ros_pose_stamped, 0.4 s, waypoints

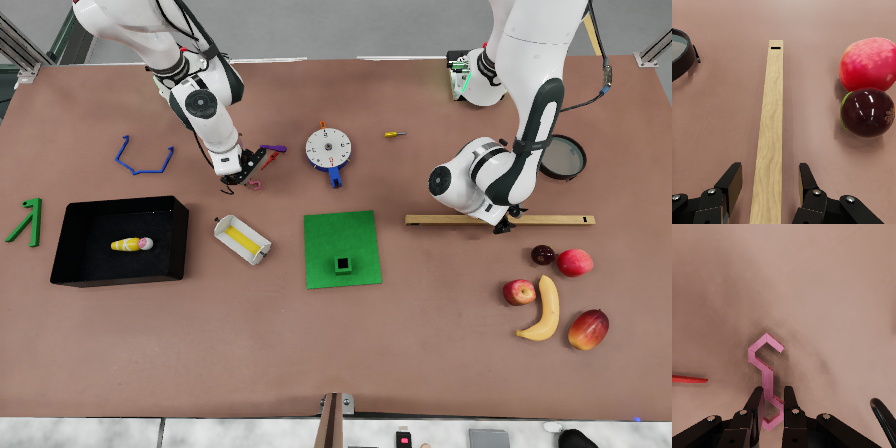R 341 -286 27, 2 -2 -100, 85 -53 2, 20. L 486 525 50, 1 77 -64, 100 -2 0, 51. Camera 819 26 939, -33 -2 -94, 0 100 -2
right_pose: {position: {x: 0.3412, y: -0.2856, z: 0.0265}, orientation: {x: 0.873, y: 0.487, z: 0.003, w: 0.011}}
right_gripper: {position: 0.0199}
left_pose: {position: {x: 0.4858, y: 0.5252, z: 0.0498}, orientation: {x: -0.646, y: -0.636, z: -0.301, w: 0.296}}
left_gripper: {position: 0.0506}

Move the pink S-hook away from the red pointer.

right_pose: {position: {x: 0.3487, y: -0.2857, z: 0.0156}, orientation: {x: 0.872, y: 0.490, z: 0.000, w: 0.002}}
right_gripper: {position: 0.0000}
left_pose: {position: {x: 0.4857, y: 0.5252, z: 0.0499}, orientation: {x: -0.646, y: -0.636, z: -0.301, w: 0.296}}
left_gripper: {position: 0.0501}
